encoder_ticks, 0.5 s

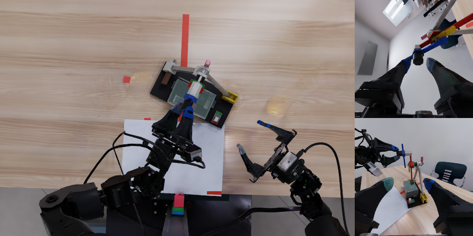R joints -4 51 -36 67 19 29 65, 260 -159 201, 62 77 14, 78 -63 0, 70. L joints -21 -35 76 103 88 -10 48, 316 6 249, 92 -40 5, 27 52 -81, 36. Camera 222 20 1209, 7 0 -100, 4 -100 0
2004,2632,1642,2811,2267,2380,2791,70,1803,1654,2908,3224,3047,1931,2591,36

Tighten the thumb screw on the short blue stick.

2004,2632,1642,2811,2267,2380,2791,70,1867,1666,2825,3232,2723,2271,2505,38
